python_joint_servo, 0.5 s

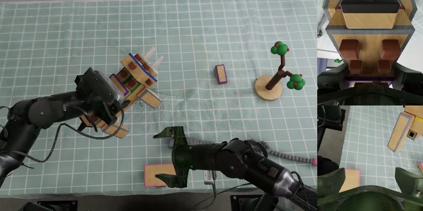R joints 51 65 -41 34 33 111, 142 -20 170, 18 68 -72, 97 2 26, 92. L joints -22 71 -60 -36 44 49, 287 84 247, 46 -61 -64, 80 60 1, 63. Camera 3 -12 856, 38 -1 -93, -3 -100 0
right.servo_j([0.892, 1.138, -0.718, 0.589, 0.577, 1.937])
right.gripper.move(0.092)
left.servo_j([-0.387, 1.237, -1.051, -0.637, 0.767, 0.858])
left.gripper.move(0.063)

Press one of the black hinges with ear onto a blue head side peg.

right.servo_j([0.897, 1.156, -0.702, 0.586, 0.575, 1.941])
left.servo_j([-0.385, 1.233, -1.067, -0.675, 0.769, 0.840])
left.gripper.move(0.022)
